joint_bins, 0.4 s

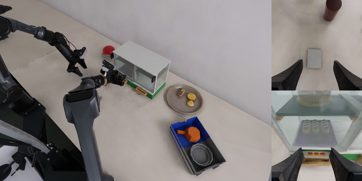R joints 47 140 -94 90 -47 -58, 457 62 78, 90 0 -43, 0 -100 0, 53. L joints 8 109 -55 -35 42 93, 343 275 62, 18 -34 -92, -85 -53 3, 65. Camera 44 -403 698, 48 40 -78, 65 -76 0

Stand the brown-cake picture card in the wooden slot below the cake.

128 128 128 128 128 128 123 129 128 128 128 128 130 167
